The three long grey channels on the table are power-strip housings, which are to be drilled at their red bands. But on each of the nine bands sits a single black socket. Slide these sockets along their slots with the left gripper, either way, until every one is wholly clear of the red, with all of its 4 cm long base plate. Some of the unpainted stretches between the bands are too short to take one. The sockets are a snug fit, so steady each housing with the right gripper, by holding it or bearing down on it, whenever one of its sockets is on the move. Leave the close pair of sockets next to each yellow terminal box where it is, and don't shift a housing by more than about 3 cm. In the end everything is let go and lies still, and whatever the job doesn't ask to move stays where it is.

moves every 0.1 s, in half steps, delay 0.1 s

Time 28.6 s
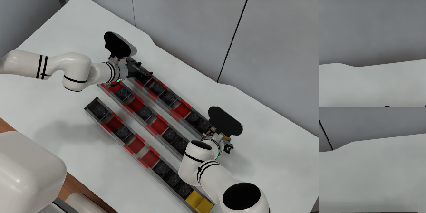C565 R554732327537584539573500432032e537622261 L489724387546574549573500432051e403639345

R501504495 L497538502
R500504496 L500546496
R500502496 L505542492
R500502496 L499526498500500500479
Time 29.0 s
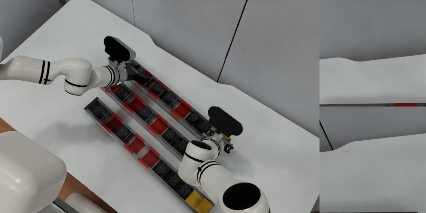C565 R554732327537584539573500432032e537622261 L488730388546574550574501432051e403642343

R501502495 L491512505500500500479
R500502496 L468502528500500500486
R501502497 L441500554
R501502497 L422500572e448494510
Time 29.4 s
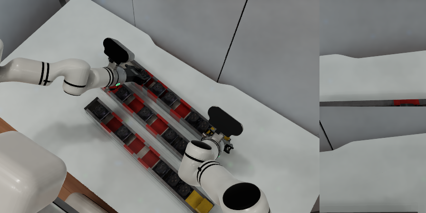C565 R554732327537584539573500432032e537622261 L486732389547574548572499431031e402643343

R502502496 L420500576e450496506
R502502496 L421504571501494502500
R502502496 L419502572
R502502496 L443500553
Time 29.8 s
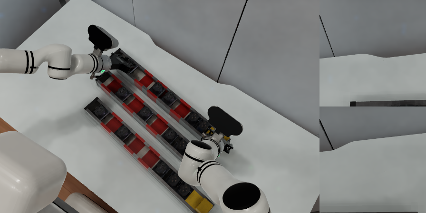C565 R554732327536585539573500432032e537622261 L473733401547574549572499431031e394641345

R502502496 L465498535
R502502496 L484498516
R502502496 L488498512
R502502496 L498476504501500502514
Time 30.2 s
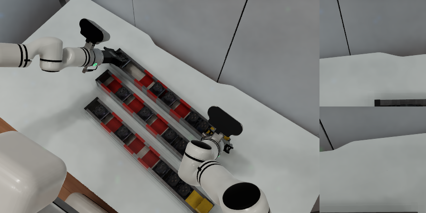C565 R554732327536585539573500432032e537622261 L467733406546574549573500432031e391638346

R502502496 L505454497501498502514
R502502496 L516448492502498499509e484486505
R502502496 L523456488e489494502
R502502496 L540480462
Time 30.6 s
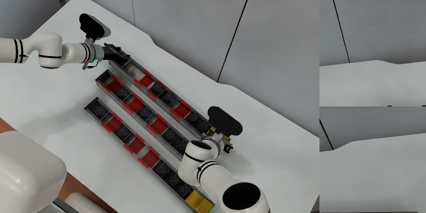C565 R554732327536585539573500432032e537622261 L469725405546574550574500432044e390636347

R502502496 L566490439
R502502496 L600496410
R502502496 L609498402
R502502496 L608500403e575554458
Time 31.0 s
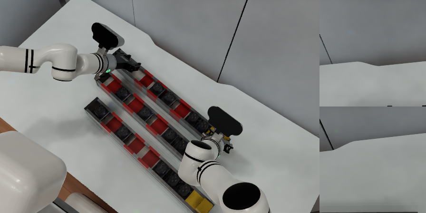C565 R554732327536585539573500432032e537622261 L482723393544574551575501434044e396640345

R502502496 L602502409e575552450
R502502496 L571512427
R502502496 L554506447
R502502496 L528500476
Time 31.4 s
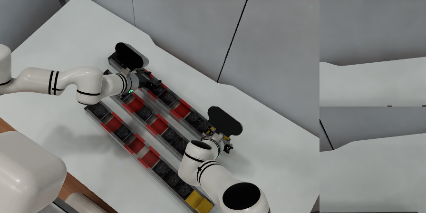C565 R554732327536585539573500432032e537622261 L498724378545574550574500433044e409648338

R502502496 L514498489
R502502496 L503498501
R502502496 L503496501
R502502496 L504496500
R502502496 L504498500
R502502496
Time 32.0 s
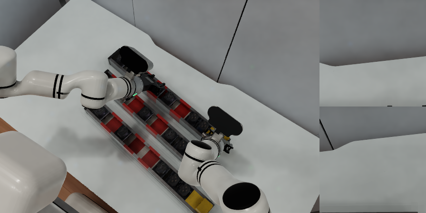C565 R554732327536585539573500432032e537622261 L500724376545574550574500433044e411648337

R502502496
R502502496
R502502496
R502502496
R502502496
R502502496
R502502496 L497518499
R502502496 L497538499
R502502496 L495548496
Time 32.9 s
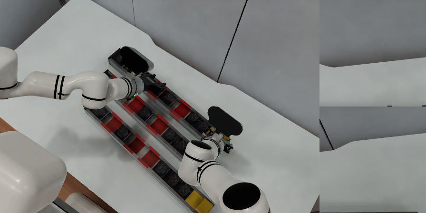C565 R554732327536585539573500432032e537622261 L501726377546573550574500433044e412649336

R502502496 L497544495
R502502496 L491526501498502501486
R502502496 L484512508498502501486
R502502496 L459504536498500501491
